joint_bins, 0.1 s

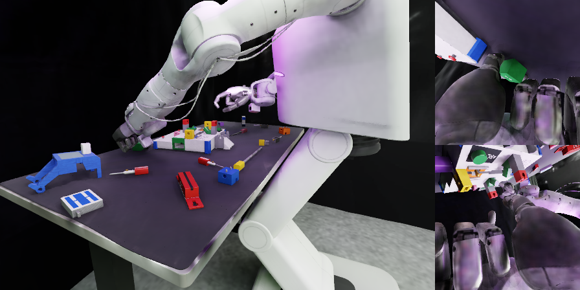R joints 77 -57 -23 111 -94 -44 -23, 424 -81 144, 33 70 -63, -94 18 -29, 25, tips -38 -78 198, -35 -109 197, -18 -75 99, 1 -78 90, 19 -87 80. L joints 75 -26 -17 38 -62 -10 -4, 637 201 9, 22 -45 -87, 90 43 1, 52, tips -49 67 200, -48 128 200, -17 75 101, 3 76 93, 21 82 84. Camera -30 775 243, 47 -85 -26, -88 -48 0

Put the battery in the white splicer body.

128 128 128 128 128 128 128 74 128 128 128 128 128 128 128 128 128 128 128 128 128 128 128 128 128 128 128 128 128 128 138 128 128 128 128 128 128 128 128 128 128 128 128 128 128 128
